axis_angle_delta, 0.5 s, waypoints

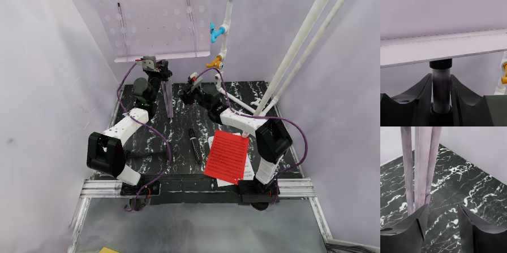R 431 80 264, 66 75 -3, 75 -66 -2, 36. L 488 158 406, 89 -24 39, -28 -96 5, 19. Camera -121 27 853, 51 2 -86, 0 -100 -2

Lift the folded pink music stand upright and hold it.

right position: 0.8 1.2 -0.4; rotation: -0.34 -0.77 -0.54 1.2; gripper: 3.7
left position: -0.8 -0.2 2.9; rotation: -0.12 -0.95 -0.29 9.7; gripper: 0.0
